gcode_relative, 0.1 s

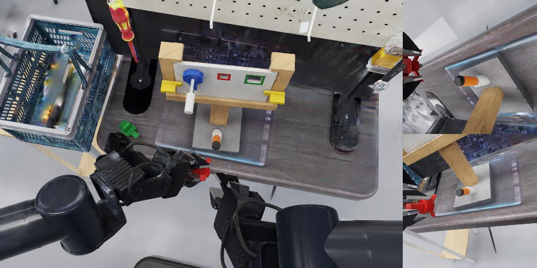R 354 34 219, 57 39 -73, -82 15 -56, 25. L 390 83 161, 37 -55 -75, 80 -22 56, 26. Camera 231 46 857, 32 7 -94, 21 -98 0

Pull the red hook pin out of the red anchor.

T1 G91 G1 X0.0 Y0.0 Z0.0 A0.0 B0.0 C0.0 S24.7
T2 G91 G1 X2.3 Y-1.4 Z-0.9 A-1.1 B0.1 C0.3 S13.3
